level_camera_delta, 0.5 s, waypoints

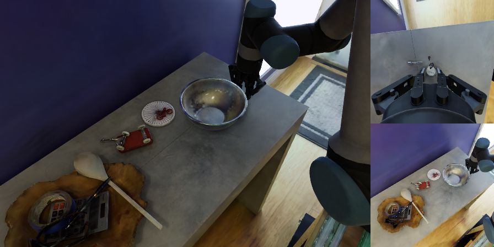R 188 641 691, 0 100 0, 65 0 -76, 28. Camera 662, 0 75 66, 100 0 0

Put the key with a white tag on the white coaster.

R496457498500502500472
